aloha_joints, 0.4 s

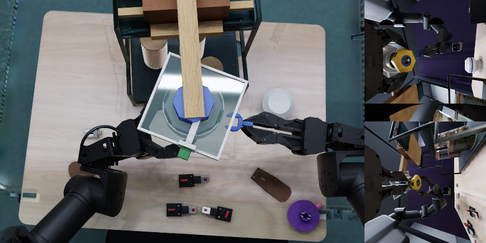R joints -13 -31 40 -59 123 41 -78, 360 -80 252, 6 95 31, -100 7 -1, 9. L joints -6 29 -44 -69 -121 54 64, 366 49 261, 26 -83 49, 96 29 -1, 84. Camera 167 53 1206, 20 1 -98, 6 -100 0
[-0.105, 0.511, -0.767, -1.205, -2.117, 0.938, 1.110, 0.78, -0.230, -0.538, 0.695, -1.036, 2.145, 0.716, -1.367, 0.09]

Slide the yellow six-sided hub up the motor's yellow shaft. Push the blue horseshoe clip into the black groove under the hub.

[-0.068, 0.538, -0.763, -1.273, -2.180, 0.959, 0.999, 0.64, -0.230, -0.538, 0.695, -1.036, 2.145, 0.716, -1.367, 0.00]
